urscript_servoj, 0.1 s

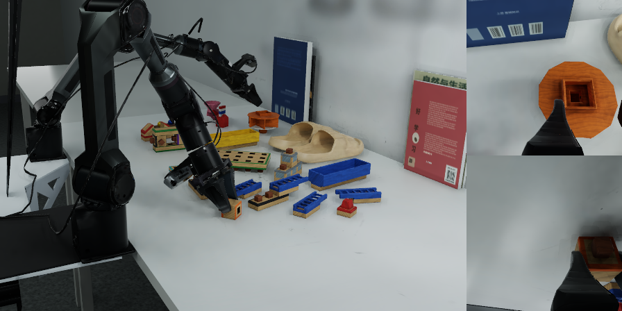R joints 30 93 -36 -41 44 -66, 256 -273 26, 31 -39 -87, 78 62 0, 31. L joints -1 130 -112 -11 31 14, 621 262 110, 70 -11 -70, -16 -99 -1, 54. Camera -200 -1169 451, 44 84 -30, 89 -46 1
servoj([0.5211, 1.6233, -0.6354, -0.7193, 0.7700, -1.1447]) # right
rq_move(176) # right
servoj([-0.0164, 2.2745, -1.9599, -0.1984, 0.5360, 0.2447]) # left
rq_move(117) # left

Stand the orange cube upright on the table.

servoj([0.5200, 1.6052, -0.6525, -0.6918, 0.7929, -1.1787]) # right
rq_move(255) # right
rq_move(113) # left
